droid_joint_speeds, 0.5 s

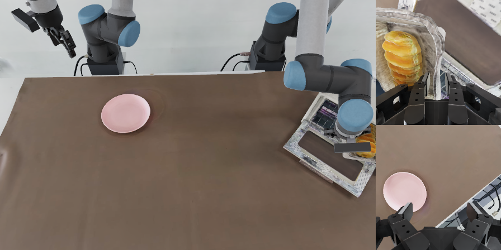R joints -205 -116 117 -90 -90 18, 329 -419 309, -1 0 -100, -68 -74 0, 85. L joints -191 -62 89 -93 -68 -8, 575 532 126, -31 43 -85, -19 -90 -39, 26. Camera 1055 -31 905, -57 2 -82, 3 100 1

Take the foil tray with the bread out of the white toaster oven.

[0.00, 0.00, 0.00, 0.00, 0.00, 0.00, 0.00, 0.00, 0.00, 0.01, -0.01, 0.00, 0.00, 0.91]
